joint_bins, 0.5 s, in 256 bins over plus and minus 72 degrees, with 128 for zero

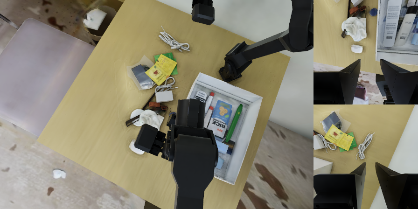R joints -70 71 73 -81 -9 -41, 214 -395 207, 23 7 -97, 32 -95 1, 19. L joints -9 97 94 -85 -11 15, 120 45 193, 19 1 -98, -98 -3 -19, 38. Camera 140 68 774, 9 -21 -97, -91 -41 0

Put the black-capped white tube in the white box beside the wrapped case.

128 128 128 128 128 128 56 136 125 127 128 128 136 114
